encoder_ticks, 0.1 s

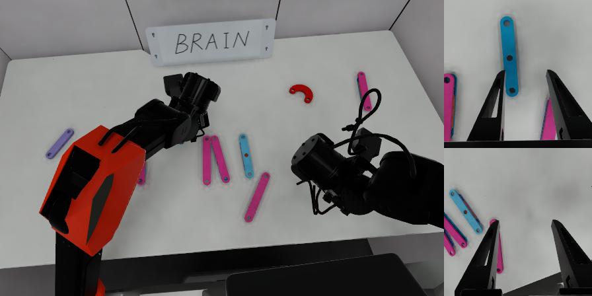R joints 48 95 -64 41 -28 85, 241 -176 131, 55 -9 -83, -53 -80 -27, 53. L joints -34 127 -95 28 23 -36, 428 113 72, 60 6 -80, 10 -100 0, 42. Camera 61 52 712, 40 -4 -91, -10 -99 0
2591,3129,1319,2515,1727,3011,53,1665,3498,971,2371,2314,1633,42

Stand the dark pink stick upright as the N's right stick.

2732,3323,1156,2625,1663,3138,42,1699,3519,981,2338,2324,1632,42
